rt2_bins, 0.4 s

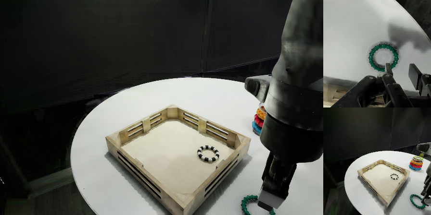R 366 296 80, 0 0 -100, -39 92 0, 32. Camera 281 549 376, 77 -42 -49, -50 -86 -4

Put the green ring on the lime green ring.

0 128 128 128 128 128 128 162
